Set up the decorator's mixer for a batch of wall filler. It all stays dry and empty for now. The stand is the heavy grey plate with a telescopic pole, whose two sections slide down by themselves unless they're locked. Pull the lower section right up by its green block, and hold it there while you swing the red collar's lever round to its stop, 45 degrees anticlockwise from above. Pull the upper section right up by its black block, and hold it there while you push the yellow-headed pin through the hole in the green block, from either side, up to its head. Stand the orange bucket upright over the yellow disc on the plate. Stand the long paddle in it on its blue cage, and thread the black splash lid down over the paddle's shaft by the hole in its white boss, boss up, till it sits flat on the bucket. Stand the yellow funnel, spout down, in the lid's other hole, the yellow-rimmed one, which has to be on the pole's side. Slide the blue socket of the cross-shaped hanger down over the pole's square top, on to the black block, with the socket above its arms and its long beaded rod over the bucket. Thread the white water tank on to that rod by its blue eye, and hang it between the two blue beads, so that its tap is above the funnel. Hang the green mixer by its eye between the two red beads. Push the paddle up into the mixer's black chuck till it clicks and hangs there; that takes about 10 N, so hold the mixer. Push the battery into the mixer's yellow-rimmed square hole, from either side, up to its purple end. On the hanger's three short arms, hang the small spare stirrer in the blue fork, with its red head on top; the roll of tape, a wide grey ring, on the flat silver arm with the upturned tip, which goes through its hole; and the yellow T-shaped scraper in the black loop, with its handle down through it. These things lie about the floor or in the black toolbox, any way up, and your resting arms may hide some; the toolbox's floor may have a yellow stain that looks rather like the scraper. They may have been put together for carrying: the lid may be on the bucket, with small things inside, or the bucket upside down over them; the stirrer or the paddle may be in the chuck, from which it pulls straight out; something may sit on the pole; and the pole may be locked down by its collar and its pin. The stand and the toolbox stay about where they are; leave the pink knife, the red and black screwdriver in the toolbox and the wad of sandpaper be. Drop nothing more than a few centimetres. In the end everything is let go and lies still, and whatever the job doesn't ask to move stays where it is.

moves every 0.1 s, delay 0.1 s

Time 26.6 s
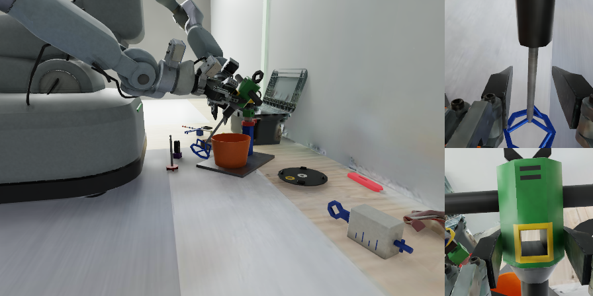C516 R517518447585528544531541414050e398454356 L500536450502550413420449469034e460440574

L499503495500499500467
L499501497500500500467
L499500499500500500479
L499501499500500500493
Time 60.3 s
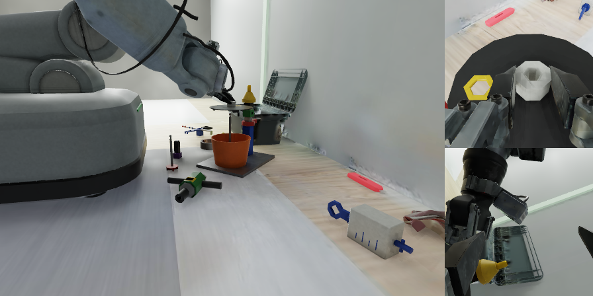C516 R492492468507492599528404491083e435449340 L510524477572548450444499417028e390460570

hold
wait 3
L498501499
L497502498501500500490
L497502499
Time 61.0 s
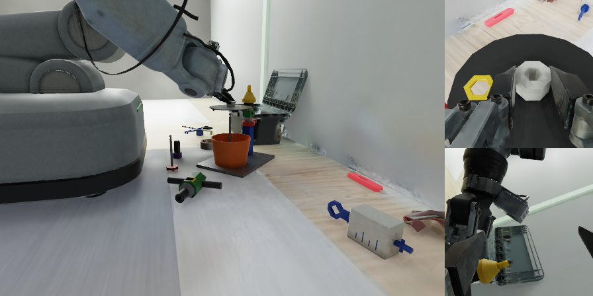C516 R492492468507493599528404491083e435449340 L510524477572548450444499417028e390460570

L498501498
L499503498
L499506499
L499506499
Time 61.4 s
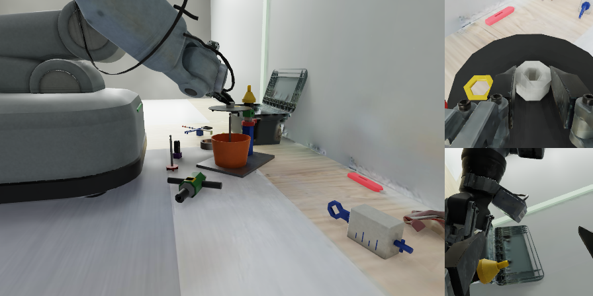C516 R492492468507493599528404491083e435449340 L510525477572548450444499417028e389460570

L499506499
L499506498
L499505498
L500505498
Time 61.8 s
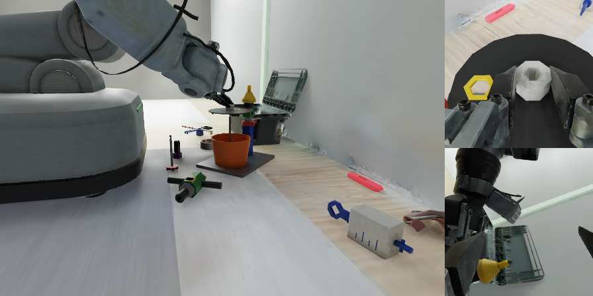C516 R492492468507493599528404491083e435449340 L509527477572548451444499417028e389461569

L500506498
L500505498
L500505498
L501506498
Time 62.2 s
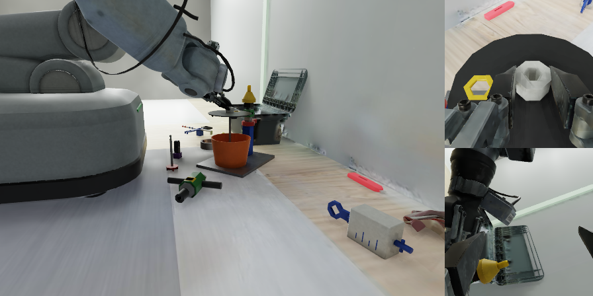C516 R492492468507493599528404491083e435449340 L509529477572548451444499417028e390462569

L500506499
L500503499
hold
L500500498
